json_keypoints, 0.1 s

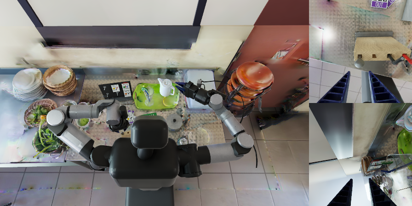R 482 -203 353, 67 71 -22, -19 -12 -97, 30. L 209 163 217, 1 1 -100, 27 -96 0, 34. Camera -162 -31 1309, 47 -2 -88, -1 -100 2
{"right": {"points": [401.8, -287.9, 379.4, 487.0, -199.8, 377.6, 477.6, -205.8, 329.1]}, "left": {"points": [207.0, 162.0, 337.2, 215.8, 136.8, 217.1, 201.2, 189.1, 217.3]}}

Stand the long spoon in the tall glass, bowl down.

{"right": {"points": [401.7, -287.9, 379.4, 487.0, -199.8, 377.3, 477.5, -205.8, 328.9]}, "left": {"points": [206.6, 162.9, 331.0, 215.9, 137.3, 210.9, 200.9, 190.2, 211.1]}}
